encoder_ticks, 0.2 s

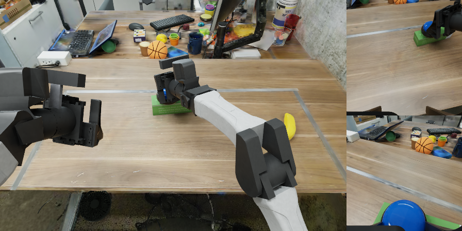R joints 25 146 128 -8 1 0, 630 36 109, 83 37 -43, 41 -91 0, 69. L joints 2 74 70 -38 11 9, 347 238 224, 74 -16 -66, -21 -98 1, 74. Camera 10 24 649, 69 0 -73, 0 -100 0
2327,3708,3507,1961,2055,2052,69,2072,2893,2845,1615,2174,2153,74

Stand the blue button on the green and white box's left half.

2329,3715,3517,1956,2052,2049,63,2072,2893,2845,1615,2174,2153,74
